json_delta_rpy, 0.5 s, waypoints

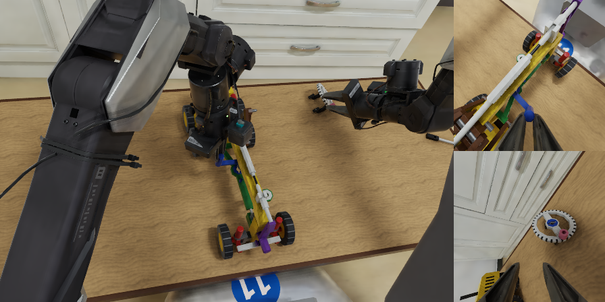R 479 -242 383, 69 45 -57, -32 -52 -79, 32. L 332 59 431, -7 -16 -99, -71 70 -6, 11. Camera -39 181 992, 54 -20 -81, -19 -97 12

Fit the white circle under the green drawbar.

{"right": {"position": {"x": 0.3, "y": -52.5, "z": -22.4}, "rotation": {"roll": -10.3, "pitch": -9.5, "yaw": 7.8}}, "left": {"position": {"x": -0.9, "y": 0.7, "z": -0.6}, "rotation": {"roll": 0.3, "pitch": 0.2, "yaw": -0.1}, "grip": 0.00}}
